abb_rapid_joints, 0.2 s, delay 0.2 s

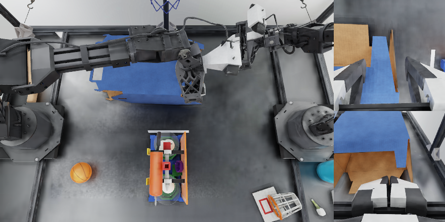R joints -63 3 48 -87 -48 47, 250 -159 119, 6 87 -49, 100 -8 -2, 0. L joints 13 31 -24 -4 68 14, 112 -86 143, -1 -28 -96, -100 -1 2, 47. Camera -127 0 688, 29 1 -96, 0 -100 -1
T_ROB_R: MoveAbsJ [-63.5,2.7,47.8,-86.9,-48.3,47.2], vmax, fine, tool0;
T_ROB_R: g_MoveTo 0.0;
T_ROB_L: MoveAbsJ [13.1,30.8,-24.4,-4.5,68.0,13.9], vmax, fine, tool0;
T_ROB_L: g_MoveTo 46.6;

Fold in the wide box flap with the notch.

T_ROB_R: MoveAbsJ [-58.1,2.2,35.0,-95.7,-41.6,64.4], vmax, fine, tool0;
T_ROB_L: MoveAbsJ [20.1,17.0,-3.7,-10.2,55.6,22.7], vmax, fine, tool0;
T_ROB_L: g_MoveTo 63.7;
